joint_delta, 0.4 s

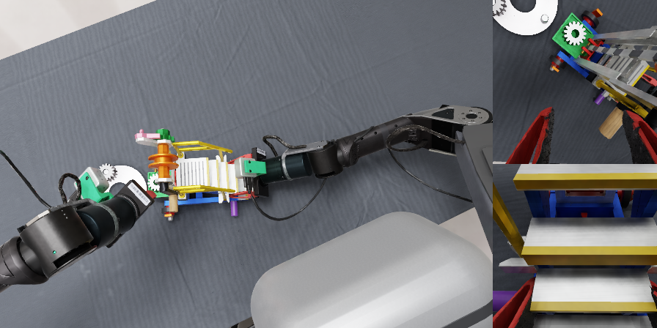R joints 3 146 -66 -67 -28 32, 385 19 50, 32 81 -50, 93 -37 0, 72. L joints -49 125 -45 4 74 -101, 373 202 257, 22 -25 -94, 28 -91 31, 48. Camera 217 68 923, 21 -10 -97, -44 -90 0

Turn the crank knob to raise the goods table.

R500500500500500500460 L474467570527484557499
